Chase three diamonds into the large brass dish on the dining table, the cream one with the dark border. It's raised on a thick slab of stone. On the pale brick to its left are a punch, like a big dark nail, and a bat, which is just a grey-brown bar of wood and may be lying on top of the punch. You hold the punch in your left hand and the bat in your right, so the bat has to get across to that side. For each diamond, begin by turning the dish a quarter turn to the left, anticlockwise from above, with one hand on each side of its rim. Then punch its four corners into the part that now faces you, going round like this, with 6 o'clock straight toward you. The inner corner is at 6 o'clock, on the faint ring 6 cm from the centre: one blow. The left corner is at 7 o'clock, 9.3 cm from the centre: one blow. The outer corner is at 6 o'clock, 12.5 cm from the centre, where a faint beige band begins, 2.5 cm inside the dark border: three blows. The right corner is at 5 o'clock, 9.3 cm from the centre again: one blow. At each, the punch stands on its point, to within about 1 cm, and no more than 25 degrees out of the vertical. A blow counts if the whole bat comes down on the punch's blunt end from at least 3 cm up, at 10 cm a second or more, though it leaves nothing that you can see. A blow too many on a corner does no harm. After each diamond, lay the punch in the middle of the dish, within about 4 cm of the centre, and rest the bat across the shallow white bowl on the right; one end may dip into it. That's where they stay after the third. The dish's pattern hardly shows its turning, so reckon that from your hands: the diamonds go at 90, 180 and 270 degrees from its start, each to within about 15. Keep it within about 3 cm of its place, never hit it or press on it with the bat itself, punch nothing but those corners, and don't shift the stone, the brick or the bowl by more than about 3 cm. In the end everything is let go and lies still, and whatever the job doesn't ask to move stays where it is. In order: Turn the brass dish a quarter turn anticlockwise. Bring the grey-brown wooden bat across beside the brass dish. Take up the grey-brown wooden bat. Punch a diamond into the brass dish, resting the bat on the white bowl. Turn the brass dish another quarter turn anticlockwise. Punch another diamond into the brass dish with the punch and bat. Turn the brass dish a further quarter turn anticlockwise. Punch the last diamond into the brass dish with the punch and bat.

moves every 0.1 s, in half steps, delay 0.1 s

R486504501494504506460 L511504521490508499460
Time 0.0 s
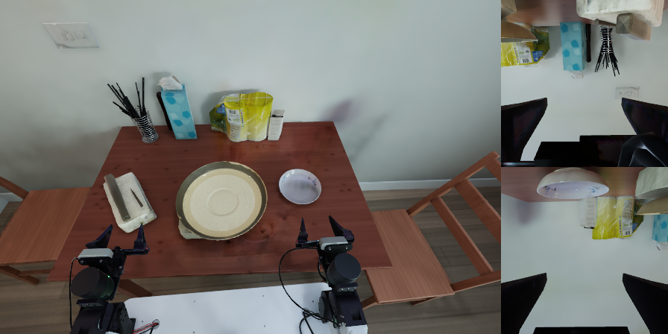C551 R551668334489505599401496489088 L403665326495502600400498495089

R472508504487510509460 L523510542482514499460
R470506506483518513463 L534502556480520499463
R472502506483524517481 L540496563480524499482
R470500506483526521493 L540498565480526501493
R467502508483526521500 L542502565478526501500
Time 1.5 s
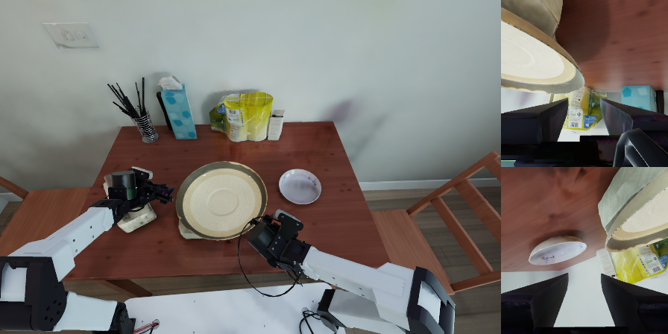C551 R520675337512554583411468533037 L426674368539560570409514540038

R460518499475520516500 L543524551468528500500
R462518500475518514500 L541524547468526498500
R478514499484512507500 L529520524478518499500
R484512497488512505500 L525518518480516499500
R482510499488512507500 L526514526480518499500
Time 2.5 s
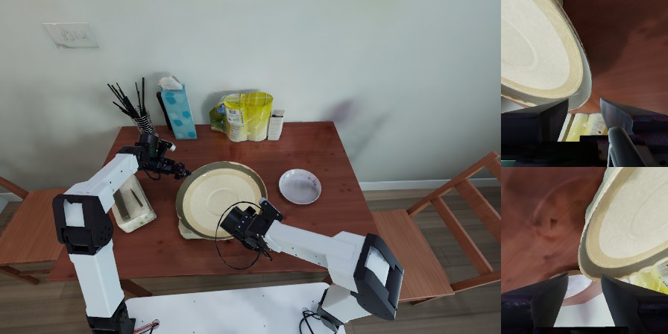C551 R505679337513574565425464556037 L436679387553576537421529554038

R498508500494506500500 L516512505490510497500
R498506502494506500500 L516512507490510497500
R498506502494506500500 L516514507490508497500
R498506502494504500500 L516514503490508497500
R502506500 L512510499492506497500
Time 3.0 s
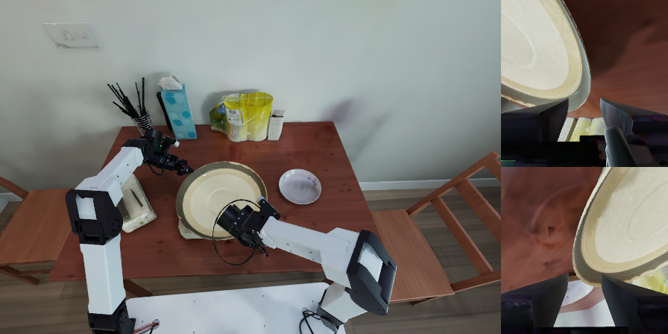C551 R502680337513578562428464560037 L438680391555578530423533555038

R504506500 L508510495494506498500
R506504500 L508508497496504498500
R506504500 L508510497
R506504500 L508510497
R506504500 L506506496
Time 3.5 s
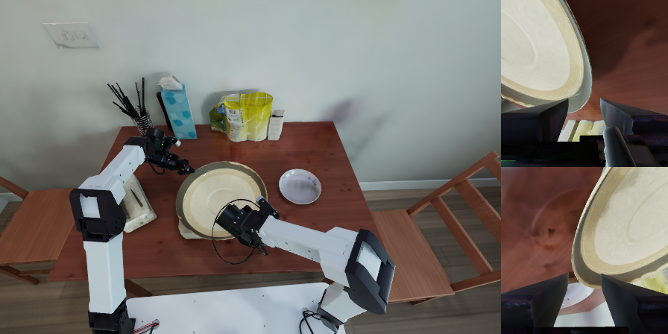C551 R502680337513578561428465560037 L439680390555578528424534556038

R506502500 L504504498
R504502502
hold
hold
hold
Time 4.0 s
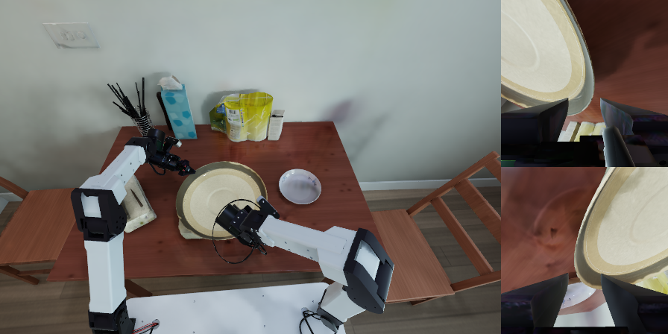C551 R503681337514578560428466561037 L440681390556578527425535556038

hold
R500512504 L502514500
R498528506 L504528498
R496536506 L504536498
R494536506 L504532500
R494528506 L504524502
R494524506 L502520502
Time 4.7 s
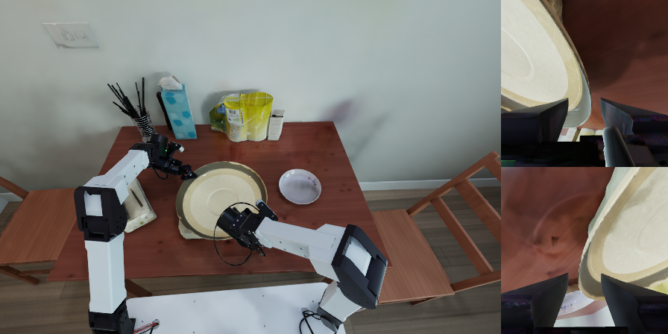C551 R503687338515578560429466561037 L441688389556578526425535556038

R496512504500500500462 L500510502502500500463
R498506500500500500462 L498502502502498500463
R500502500500500500477 L498500502502498500478
R504504496500500498490 L494502506504498504490
R504504496498500498490 L492504505504498506490
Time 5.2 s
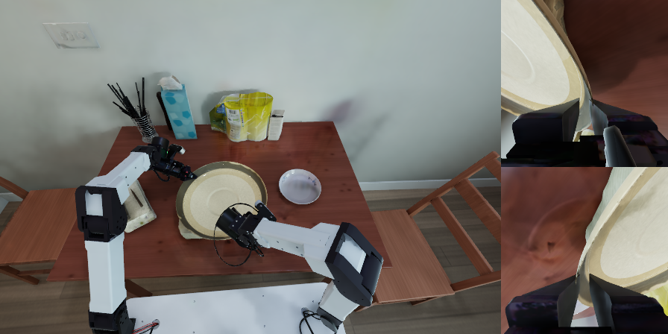C551 R501689339514578561430464561010 L442689389559577525426537557011

R504504496498498496490 L492504505504498506490
R504496496 L494496506
R504488496 L494488506
R510486505498492496490 L488486497502492504490
R515484513500486496490 L484484493504486504490
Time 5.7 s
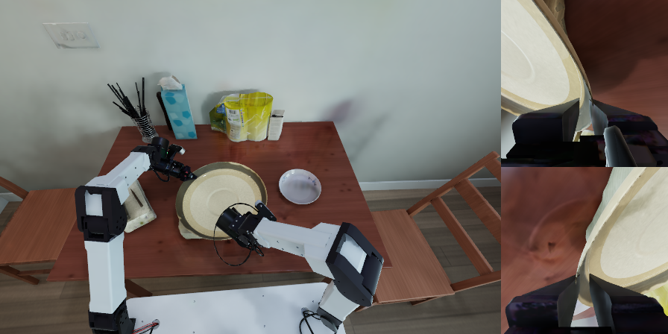C551 R501688339513579560429465561010 L442689388558577525426538556011

R520484527502478496490 L477480486506478504490
R522484537504472496490 L473478484508474503490
R525484548506466494490 L469480478508466503490
R526484556508460495490 L470482474510462503490
R524486562510458495490 L472482470510460503490
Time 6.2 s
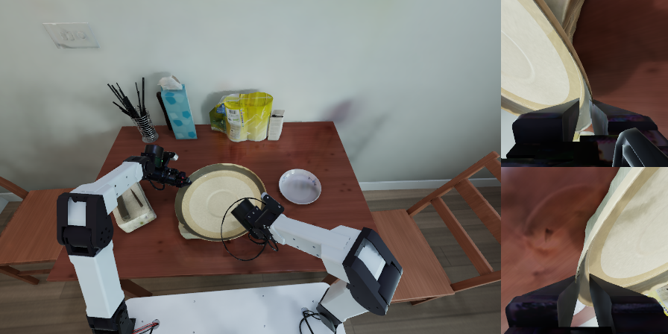C551 R506688344500581559419466547010 L437689380551579534416538538011

R522484566510458495490 L474480470510460503490
R518484567510456495490 L476482468510460503490
R516484569510456495490 L478482467510458503490
R509484571512456495490 L482482465510458503490
R505484571512456495490 L484484465510456505490
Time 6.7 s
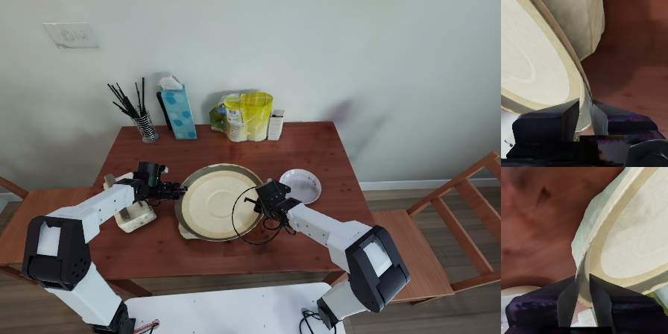C551 R510688357478581555408465515010 L433688366535579550407537506011

R501482572512456495490 L488484463508456505490
R497482572512456497490 L490484463508456505490
R491482572512456497490 L494486462508456505490
R489480571514456497490 L499486460508456503490
R483480569514454497490 L501486460506456502490
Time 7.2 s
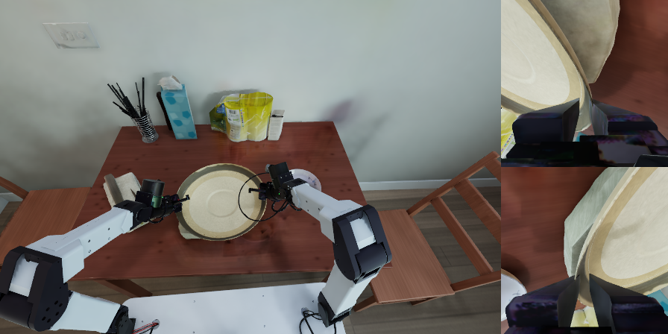C551 R509689371461581545408464485010 L433688354516579559410536476011

R479480569514454499490 L505486458506454502490
R476480567514454499490 L509488458504454502490
R472480562514454499490 L511490459504454502490
R468480560514454501490 L515490459504454502490
R462480558514454501490 L517490459504454502490
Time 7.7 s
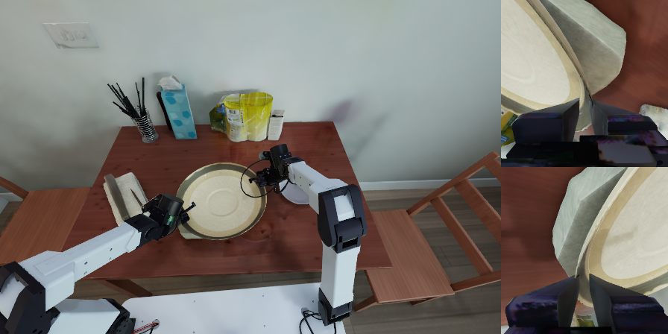C551 R505689382450581531417464458010 L438688344497579562421536450011

R473480540512468503490 L506488476504468504490
R474482534512472503490 L505490480502472504490
R472480536514470503490 L507488480504472504490
R472482534514472505490 L503488482504474504490
R474486528512476505490 L501492486504478504490
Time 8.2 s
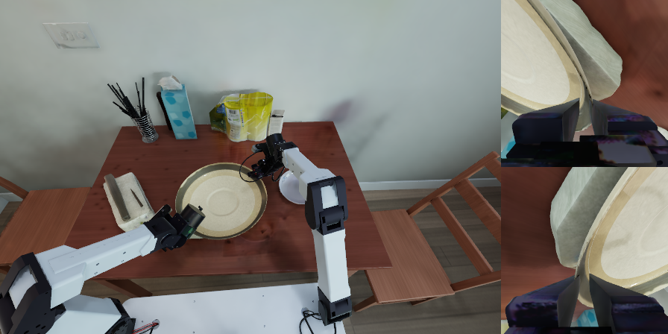C551 R500689389444581519428464441010 L443688337484579559434536434011

R476488527514480505490 L499496490504480504490
R476490523514482505490 L497498492504482504490
R479492521512484505490 L495498492502486506491
R479498519510484505490 L493502491502488506491
R479502515510486505490 L493504491500488506491
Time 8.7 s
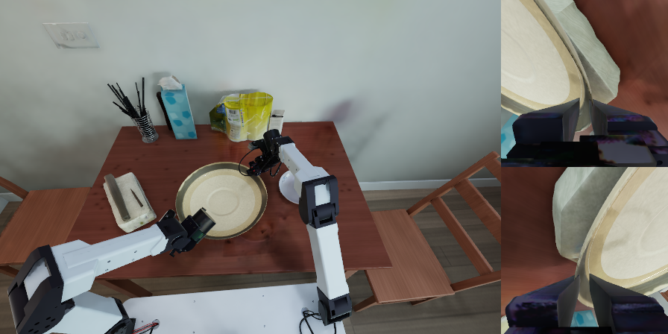C551 R497689393442580514435465432010 L446688335478578558444538427010

R479506513510486503490 L493506491500490506491
R483506511508490503490 L491504491498494506491
R487504511508492503527 L486502493497496508528
R489504509506494502527 L486502495495498508528
R488502505504496502520 L488502495498498506520
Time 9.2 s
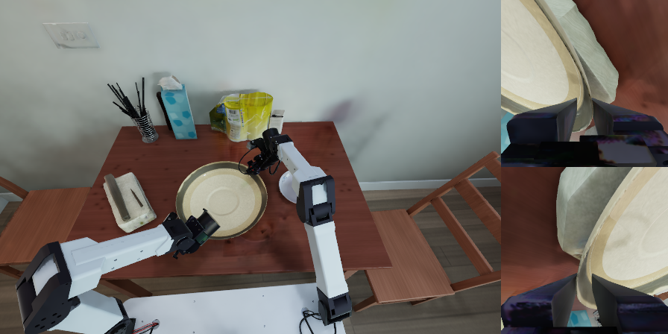C551 R496690394441580513438466429024 L447689334474578558446538425025

R490496505504498504500 L492498497
R492494505504498506500 L492498497
R492494503504498504500 L494498498
R494496502 L496498498
R496498500
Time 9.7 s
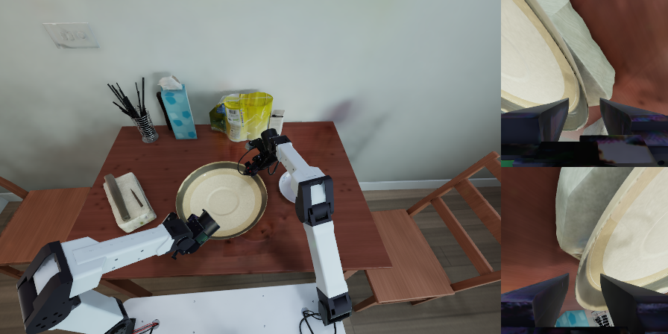C551 R495690395441579513439467428036 L446689334473578557445536424036

R496496500
hold
hold
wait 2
R504484504 L496478496
R506472506 L493456489
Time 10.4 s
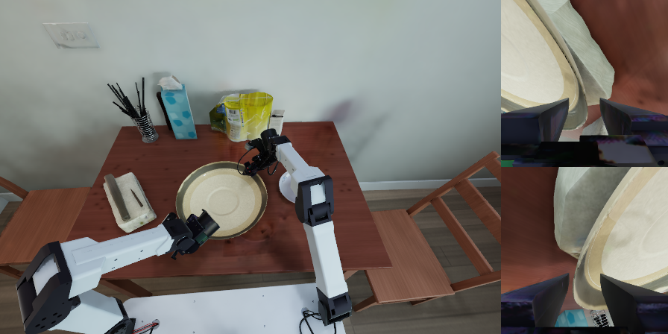C551 R494688396440579514440467427036 L445688334472578557446536424036

R510466505 L477446490498502502500
R514470501 L460450493498502506500
R519470491496494500500 L445470508495506510539
R519470479498488500500 L437488518495510514539
R520476467502484498518 L434498524493512514524
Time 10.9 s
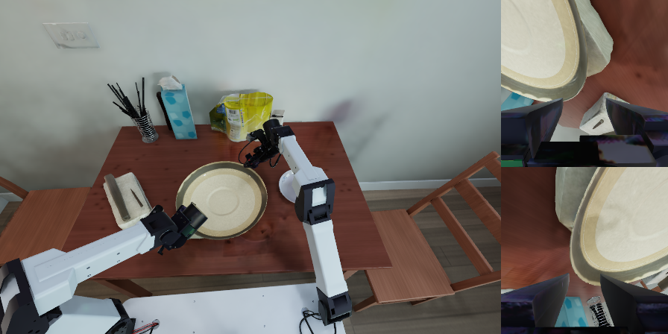C551 R496679396439578514442468425036 L436678334470576557444535424060

R519478461506480498518 L438500524493514512505
R517474461508478501510 L440500526495514512500
R517478459508478501500 L442500526495514512500
R519480457508480501500 L442498528495514512500
R517478459508478501500 L440500528495514510500
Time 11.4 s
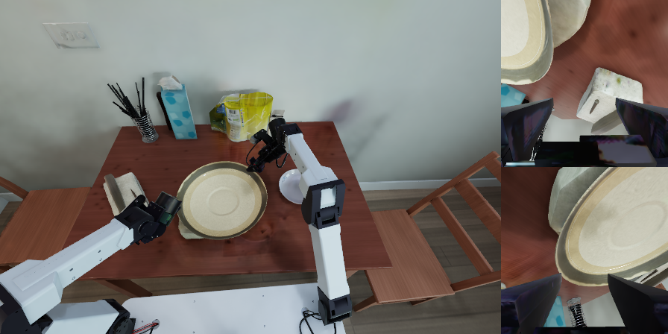C551 R499673387437577508455473415053 L419677340465575556437525426074

R517476461510478501500 L440502528495514510500
R519480457508478501500 L442502530497514512500
R519478457508478501500 L444502530497514512500
R517478457508478501500 L442502532497514510500
R517480457506478500500 L442504532497514510500
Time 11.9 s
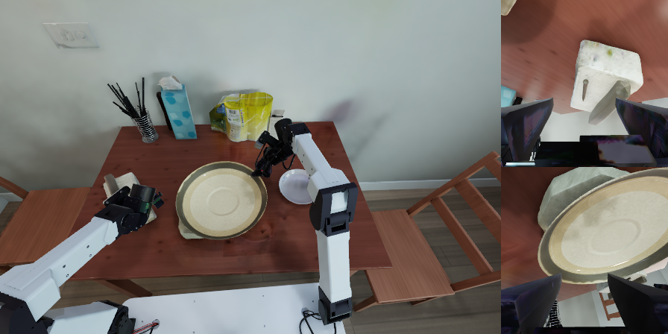C551 R503666378436576504471480406053 L402677345461574555431516429074

R517478457506478500500 L442506532497516510500
R517482461504482500500 L442506534497516510500
R514484465504484500500 L446506535499514510500
R508492476502490500500 L470502526502512506500
R505498488 L474500524502512504500
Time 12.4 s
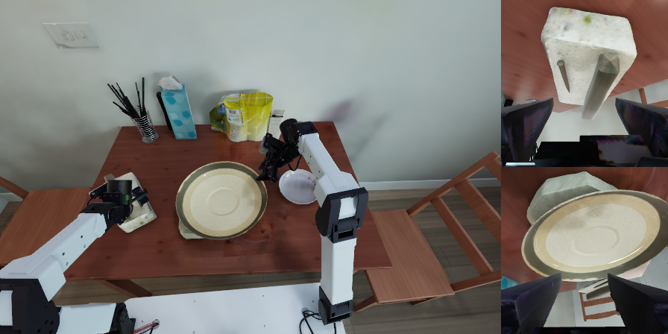C551 R506661371435576500485487402053 L387679351458572555426507434074

R502502494 L470504524502510504500
R502502494 L468502524502508506500
R502502494 L480498523504508504500
R502502494 L485498519504508502500
R502502496 L489498519504508500500
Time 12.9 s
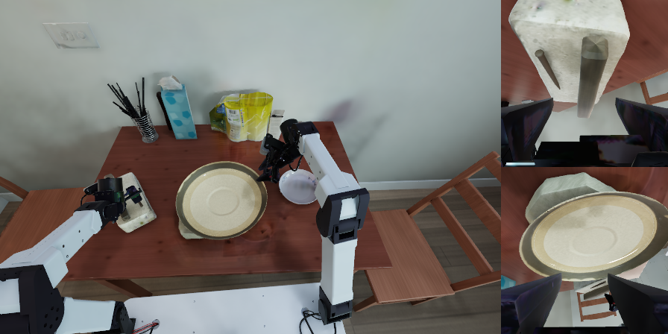C551 R506661370435576499486487402053 L379680354457571555423503436074

L489498517504506500500
L491496517504506502500
L491496517504506502500
L491498517504506500500
L493498518504506500500
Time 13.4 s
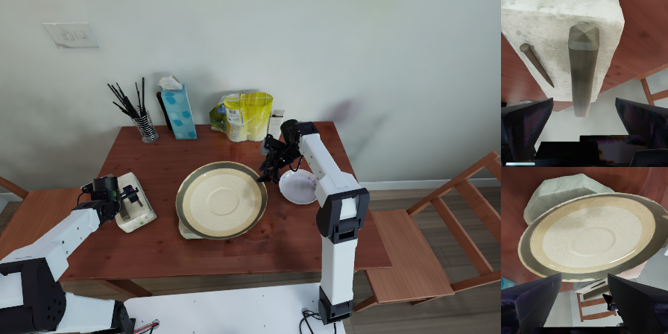C551 R506661370435576499486486402053 L376681355456571555422500438074

L499496514504506500500
L503494512504506498500
L505494512504504498500
L505494510
L505496508
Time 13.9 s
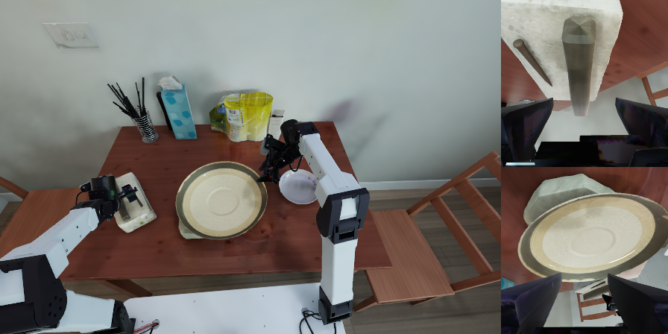C551 R506661370435576499486486402053 L374681356456570556421500438074

L505498508
L505498508
L504498506
hold
hold
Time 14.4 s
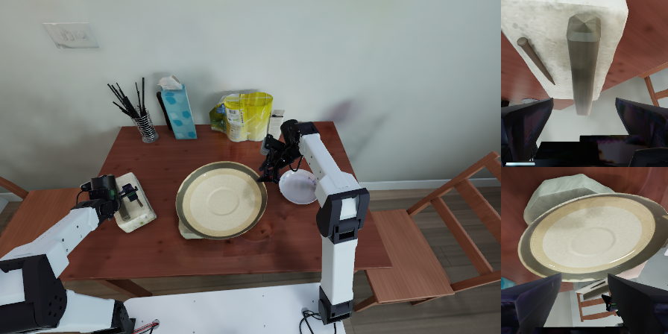C551 R506661370435576499486486402053 L375680357457570557421501439074

hold
L496514506
L491528509
L489538511
L489538509
L491530509
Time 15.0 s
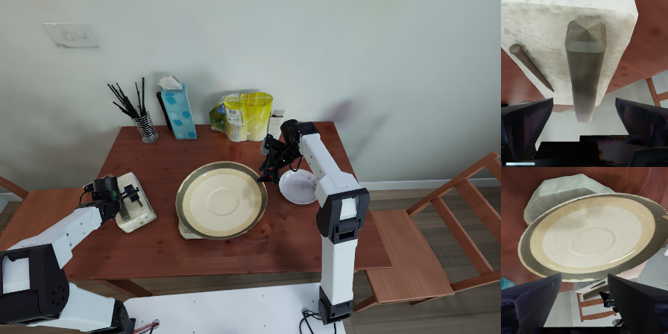C551 R506661370435576499486486402053 L374685359458570558420501440074

L491524507
L494514502500500500460
L496508498500500500460
L498504498498500500460
L498504496498500500460
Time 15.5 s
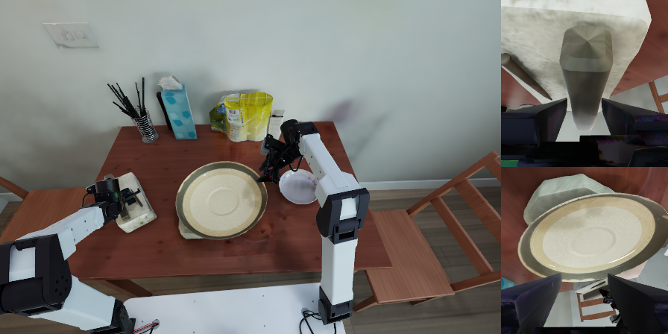C551 R506661370435576499486486402053 L373689361457569558420502440035

L500504496498500500471
L500504496498500500471
L500504496498500500471
L503480492
L507456488
R490498493500498500500 L513434489500504500490
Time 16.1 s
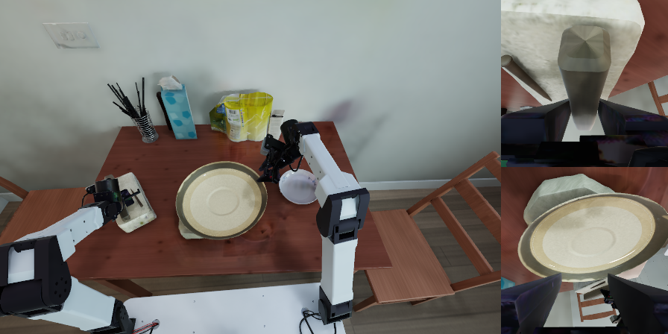C551 R506661370435576499486486402053 L373688359458571557420501440030

R483496489502496500500 L518418495506510502490
R473496482502492500500 L535426492506522502490
R471494482504492500500 L545436491504530502490
R469494480504492500500 L555450494504538502490
R467494482504492500500 L557458494504542502490
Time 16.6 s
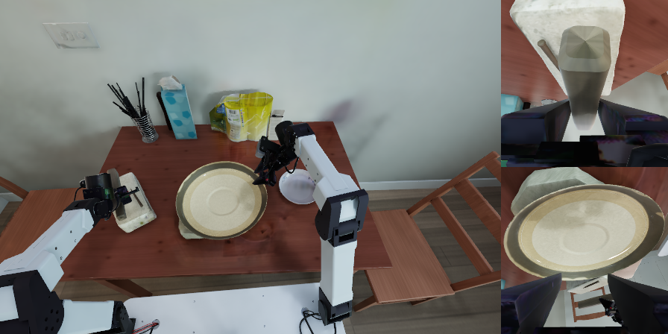C551 R502660366435576496491487401053 L381674356468572562412501453030

R467496482504492500500 L556468496506544502490
R467496480504492500500 L557476494504544502490
R467494480506494500500 L559480494504546502490
R467494482506494500500 L560478496506546502490
R469494484504494498500 L560480496506546502490
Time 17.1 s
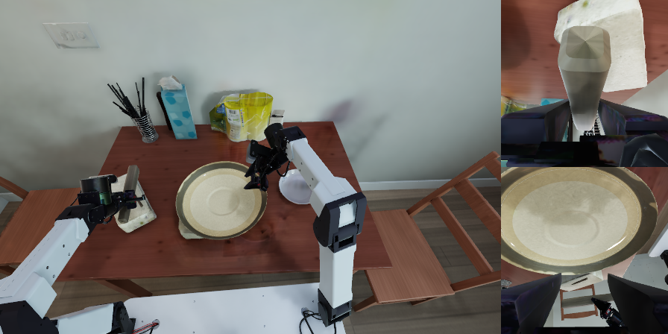C551 R493658360434575494499491400053 L396670353494572570401501490030

R469496482504494498500 L561480494506546502490
R469496482504494498500 L561484494506546500490
R469496482506494498500 L563486494506546500490
R471496482506494498500 L563486492506546500490
R469496484506494498500 L563484492506546500490
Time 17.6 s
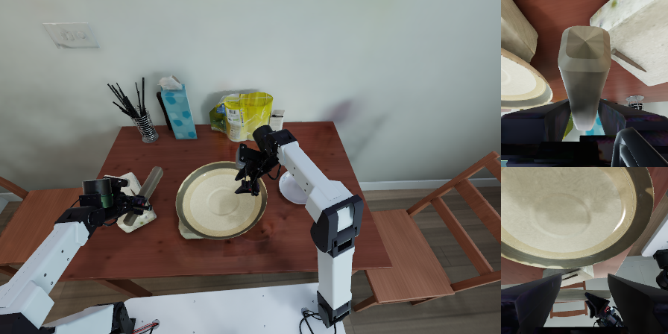C551 R487657355434575491506493400053 L408669350515572568402501521030

R469496484504494498500 L563484492506548498490
R469496484504494498500 L565482494508548499490
R469496484506494498500 L565482492508548499490
R469498484506494498500 L565482492508548499490
R469496484506494498500 L565482492506548496490
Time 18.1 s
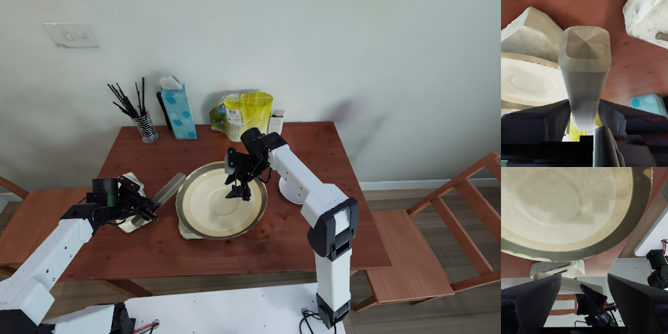C551 R479656350435575489513496401053 L421669347538572558416501554030

R469496484506494498500 L567482490506548496490
R471494484506494498500 L567482488506548496490
R471496486506494498500 L567484486506548496490
R475498488504496498500 L565484486506548496490
R477500490504496498500 L563484486504546494490
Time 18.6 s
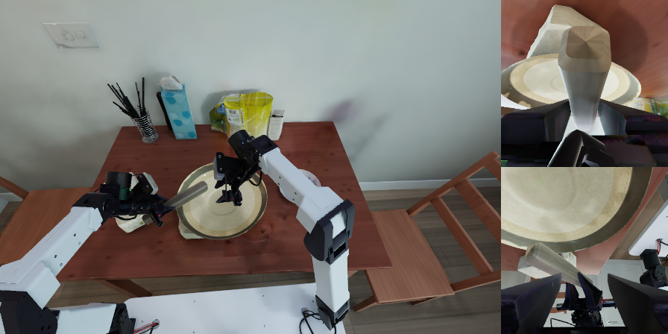C551 R472654344435575487520500402053 L436669344557572539443501582030

R486502497 L545484491504532494490
R494502502 L541484491504528494490
R498504506 L541484491504528494490
R498504506 L543484491503528492490
R498504506 L533484492503522492490
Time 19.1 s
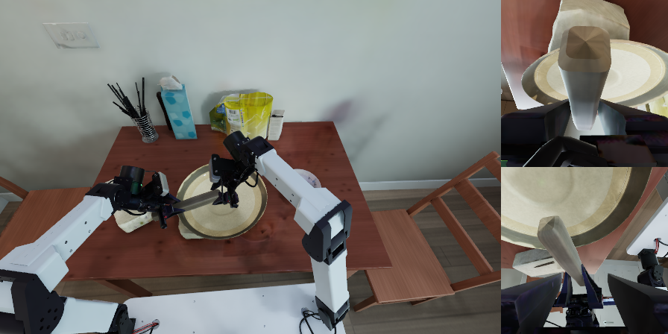C551 R470653343435575486521501402053 L443669342564572527461500592030

R498504506 L529484492503518492490
R498502504 L529484492503516492490
L529484492503516492490
L526484494501516492490
L526484494501518492490
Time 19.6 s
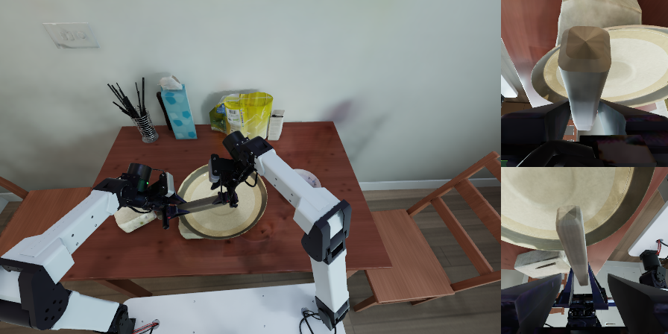C551 R470654344436576487521501402053 L448669341566572520471500596030

L524484494501514492490
L518484493501510492490
L514484495501506492490
L512484495501504492490
L512484497501504492490
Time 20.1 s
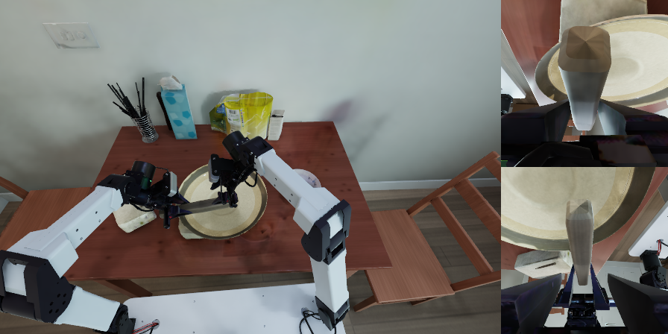C551 R470654344436576487521501402053 L450669341567573516477500597030

L512484497501504492490
L512484497503504492490
L510490497500502494490
L506494498
L502496500
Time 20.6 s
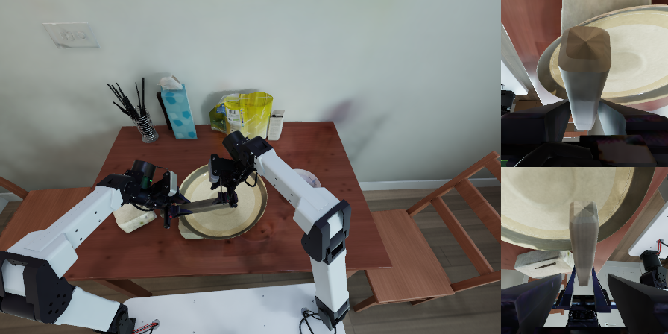C551 R470654344436576487521501402053 L451667340569571515479501598030

hold
hold
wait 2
R492518497
R484534497
R486526497
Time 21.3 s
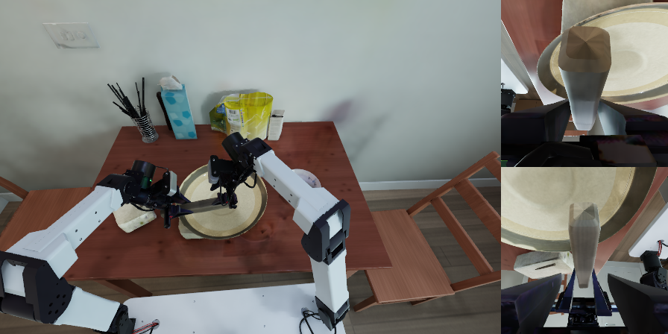C551 R468657343436576487521501402053 L451667340570570515479501598030

R488520499
R488522499
R488522499
R490518499
R492516499
